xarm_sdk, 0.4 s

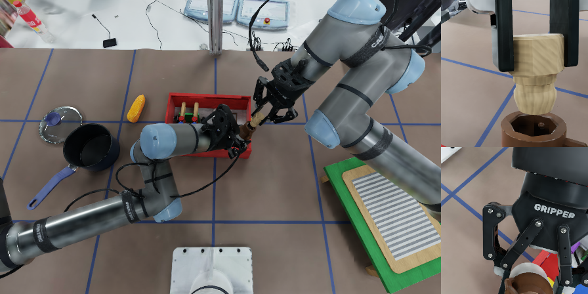R 476 -138 274, -18 39 -90, 79 61 11, 30. L 463 -101 182, 33 -71 -62, -92 -40 -3, 54. Camera 188 -20 788, 36 -1 -93, 0 -100 1
right.set_servo_cartesian([475.9, -137.8, 274.0, 172.9, -24.6, 130.7])
right.set_gripper_position(293)
left.set_servo_cartesian([462.9, -101.4, 181.8, -176.9, -51.4, -68.8])
left.set_gripper_position(528)

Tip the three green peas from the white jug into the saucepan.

right.set_servo_cartesian([476.0, -137.8, 274.1, 172.9, -24.6, 130.7])
right.set_gripper_position(3)
left.set_servo_cartesian([463.0, -101.2, 179.2, -176.9, -51.3, -68.7])
left.set_gripper_position(143)
